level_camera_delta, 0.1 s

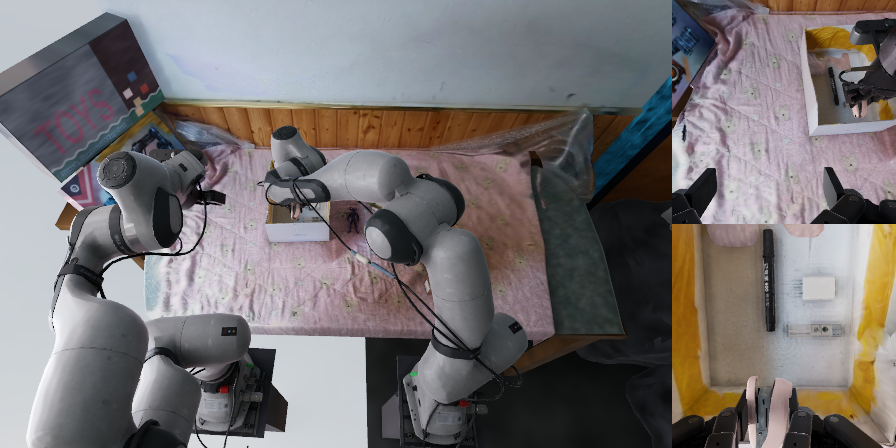R -133 1017 725, 0 100 -1, 100 0 4, 34. L -345 759 563, 5 88 47, 100 -4 -5, 89. Camera 1157, 1 84 55, 100 -1 0

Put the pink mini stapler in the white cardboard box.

R494533505500498500466 L500500500500500500501
